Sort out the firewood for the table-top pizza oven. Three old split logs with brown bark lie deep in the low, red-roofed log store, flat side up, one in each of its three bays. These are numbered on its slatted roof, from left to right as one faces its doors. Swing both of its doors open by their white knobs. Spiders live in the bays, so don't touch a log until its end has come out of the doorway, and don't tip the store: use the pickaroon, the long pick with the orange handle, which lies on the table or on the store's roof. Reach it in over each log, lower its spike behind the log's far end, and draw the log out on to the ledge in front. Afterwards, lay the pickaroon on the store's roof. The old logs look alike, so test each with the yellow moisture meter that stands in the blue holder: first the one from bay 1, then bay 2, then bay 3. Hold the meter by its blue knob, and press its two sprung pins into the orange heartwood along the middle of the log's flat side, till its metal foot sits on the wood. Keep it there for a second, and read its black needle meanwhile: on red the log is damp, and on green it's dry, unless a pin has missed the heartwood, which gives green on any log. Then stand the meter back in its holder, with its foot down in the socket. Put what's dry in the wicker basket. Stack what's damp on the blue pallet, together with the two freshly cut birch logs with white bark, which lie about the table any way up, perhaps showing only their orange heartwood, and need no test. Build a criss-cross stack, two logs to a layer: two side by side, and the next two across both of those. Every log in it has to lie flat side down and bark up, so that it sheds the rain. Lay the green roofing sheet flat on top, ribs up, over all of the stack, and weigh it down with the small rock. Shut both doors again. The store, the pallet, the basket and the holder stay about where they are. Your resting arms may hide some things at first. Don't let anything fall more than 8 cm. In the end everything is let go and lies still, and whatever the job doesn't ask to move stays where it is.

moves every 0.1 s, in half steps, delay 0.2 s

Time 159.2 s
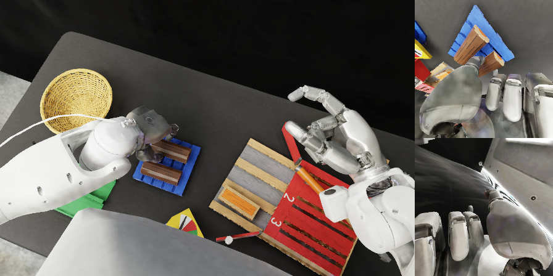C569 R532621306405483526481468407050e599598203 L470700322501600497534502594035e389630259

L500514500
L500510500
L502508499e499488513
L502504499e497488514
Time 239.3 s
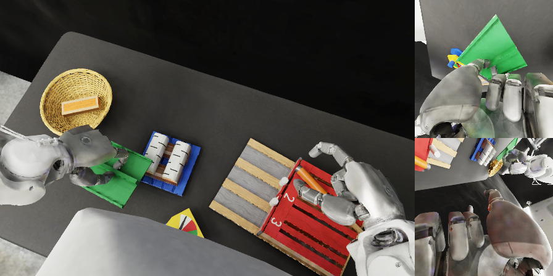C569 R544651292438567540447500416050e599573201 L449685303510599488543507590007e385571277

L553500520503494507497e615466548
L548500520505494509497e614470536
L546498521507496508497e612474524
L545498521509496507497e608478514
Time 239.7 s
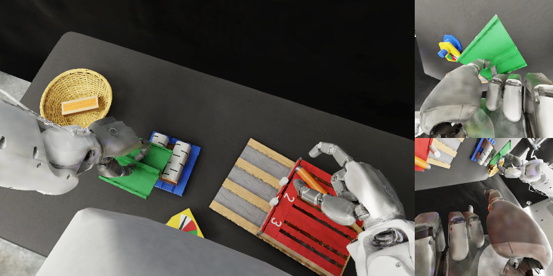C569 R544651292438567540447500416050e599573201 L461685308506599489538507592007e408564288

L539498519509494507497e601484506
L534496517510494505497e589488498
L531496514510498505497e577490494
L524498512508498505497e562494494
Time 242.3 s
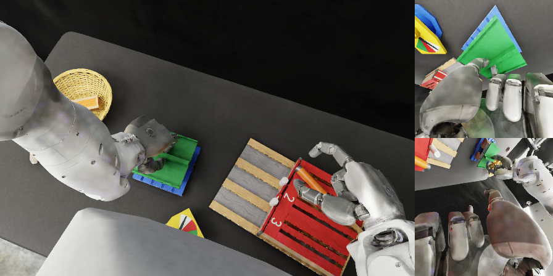C569 R544651292438567540447500416050e599573201 L473691314501600502532497595015e442566290

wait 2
L500480500500500500529
L500460500500500500529
L501440502500500500515
L499428503
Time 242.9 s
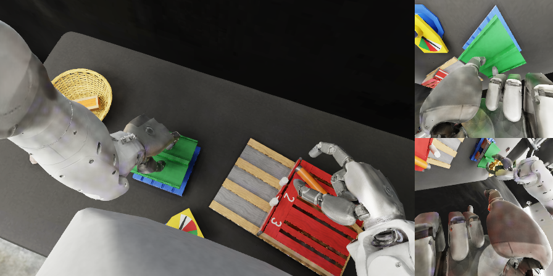C569 R544651292438567540447500416050e599573201 L473687313502600502532497595041e441562289

L500444504
L501464502e502466484
L500484500e509482490
L501494502
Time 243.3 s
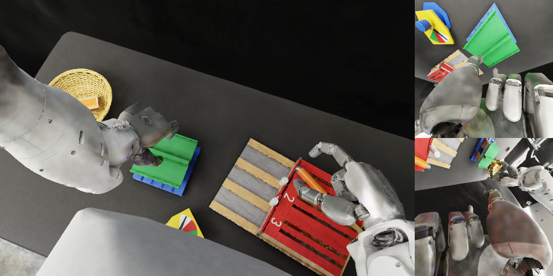C569 R544651292438567540447500416050e599573201 L473676314501600502531498595043e438552286

hold
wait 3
L494500502500496500500e498500501
L480500510498486501500e494500500
L460500519498472501500e489498500
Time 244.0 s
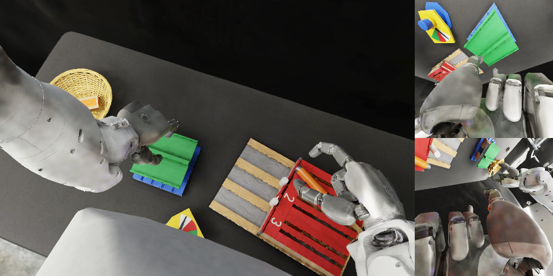C569 R544651292438567540447500416050e599573201 L473675314501600502531498595043e438551285

L442502527497460499500e484498502
L423502529497450499500e477498502
L410500528496444501500e475496501
L398500524496438501500e472496500
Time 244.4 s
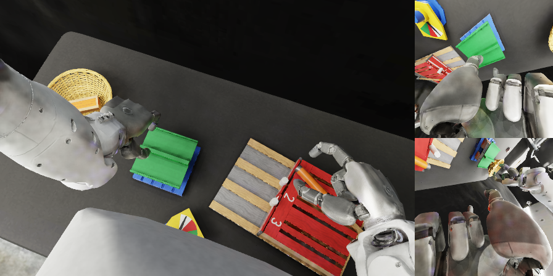C569 R544651292438567540447500416050e599573201 L460675319501600500502500600043e435550286

L391502516497434499500e470498501
L390500508497432499500e470498501
L392500498498432501500e471498498
L396500491498434501500e471498498
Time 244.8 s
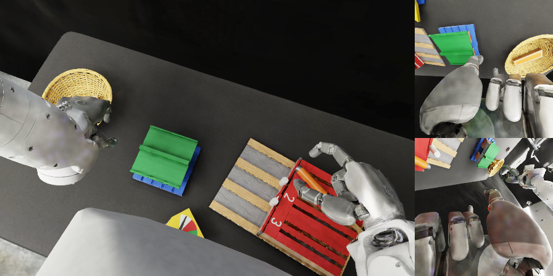C569 R544651292438567540447500416050e599573201 L437676323502600498453502588043e429549286

L406500483500442500500e474498499
L419500479500448500500e476500499
L436502479498456501500e480500499
L452500482500468500500e485500499
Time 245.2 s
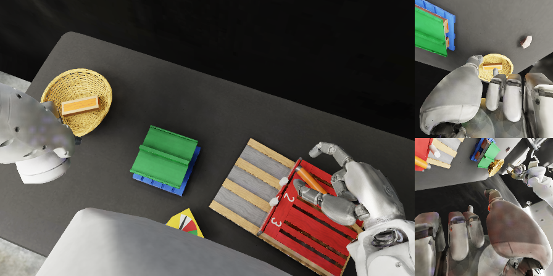C569 R544651292438567540447500416050e599573201 L417676319502600498419503559043e424549285

L472500489500482500500e491500499
L490500497500494500500e497500499
hold
hold
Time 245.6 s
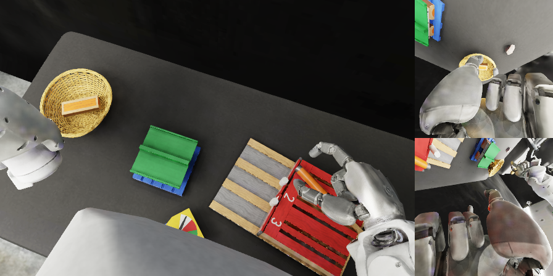C569 R544651292438567540447500416050e599573201 L410676317502600499411503545043e422549285

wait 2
L493510503500494500500e498510505
L473538508500480500500e494538517
L449570511498464501500e485570529
L427588506499454503500e480590531
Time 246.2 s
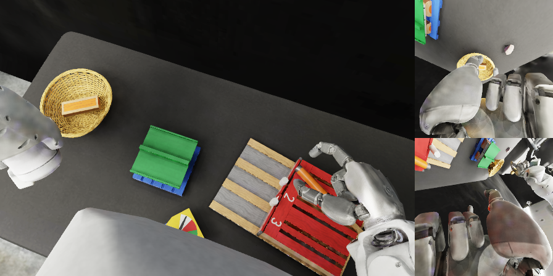C569 R544651292438567540447500416050e599573201 L407679318502600499408503539043e421554287

L417592495500450504500e478596526
L423578489501456504500e478582515
L448550488501472504500e483554506
L480520493499490503500e494520502
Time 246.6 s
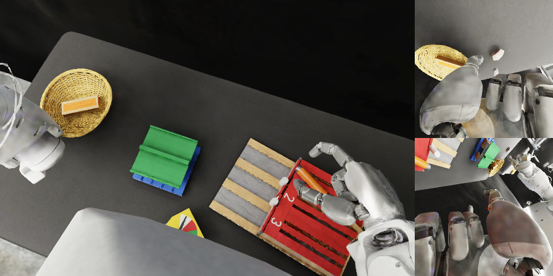C569 R544651292438567540447500416050e599573201 L391697319501600501400500505043e417569292

L497502497
hold
hold
hold
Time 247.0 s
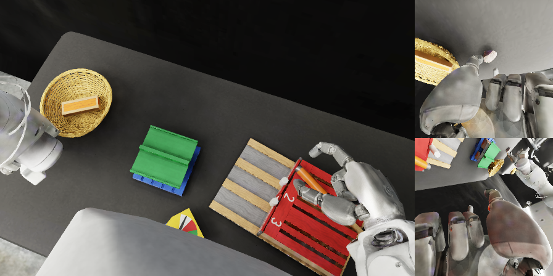C569 R544651292438567540447500416050e599573201 L389699318500600500400500501043e416575292

hold
L502510499
L503522501
L503522501
L503520501e528520506
L502518499e532518505
L504518500
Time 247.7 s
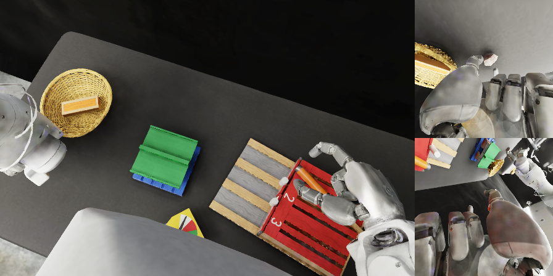C569 R544651292438567540447500416050e599573201 L389704318500600500400500500043e417578293

L500514500
L502512499
L502506499
Le513502501
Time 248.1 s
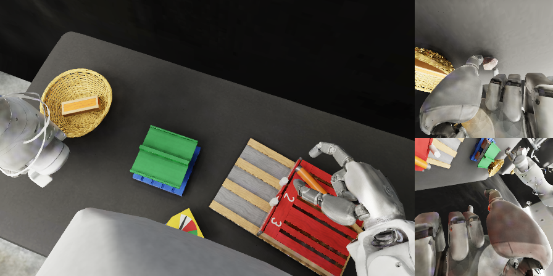C569 R544651292438567540447500416050e599573201 L389707318499600500400499500043e421581293

L501500502500502500463e513500501
L501500502500502500463
L500500500500500500488
L500500500500500500488
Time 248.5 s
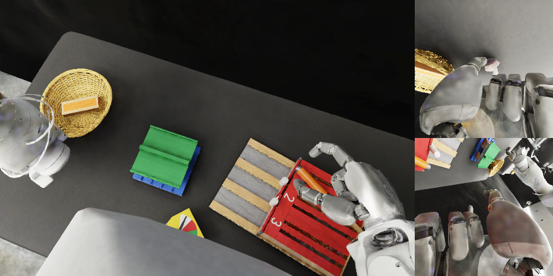C569 R544651292438567540447500416050e599573201 L389707318499600500400499501024e422581294

L500500500500500500488
L500484500
L500466500
L501442504
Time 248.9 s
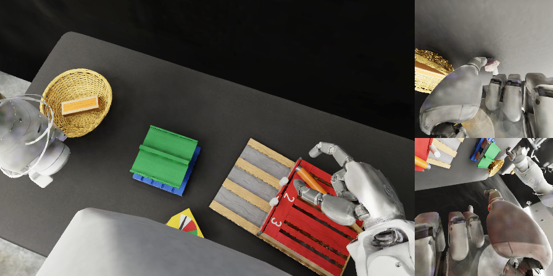C569 R544651292438567540447500416050e599573201 L389706318499600500400499501024e422579293

L501424502
L501426504e522430490
L501434504e527440487
L504452505
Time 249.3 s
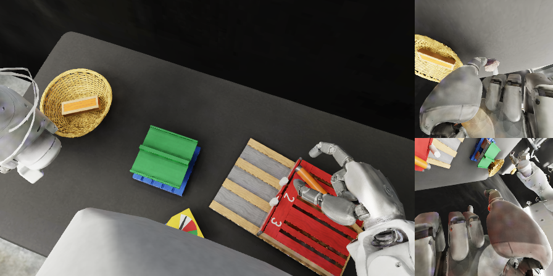C569 R544651292438567540447500416050e599573201 L389692318499600499400499500024e423568292

L501468504
L500484500
L501496502
hold
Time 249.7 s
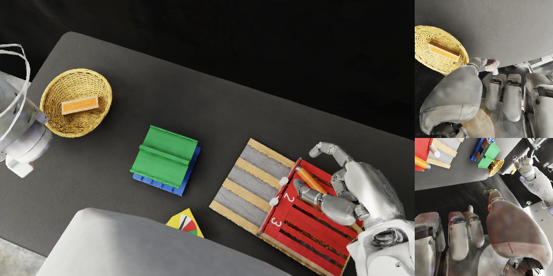C569 R544651292438567540447500416050e599573201 L390684318499600500400499501024e426561290

hold
L501500502500502500490e497500499
L505500509502508499490e498500501
L510500522504514499490e500500500
L519500533504522499490e503502501
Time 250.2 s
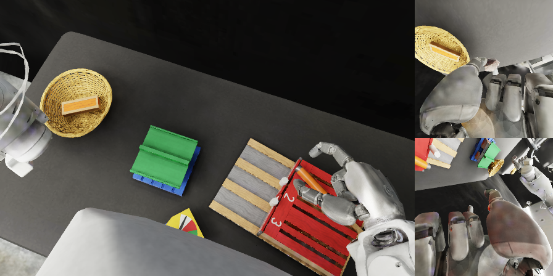C569 R544651292438567540447500416050e599573201 L390684319500600500400500502024e426560290

L526498539504528499490e504502500
L535498547506534500490e504502500
L546498553506542500490e504504500
L554498557506546498490e504504500
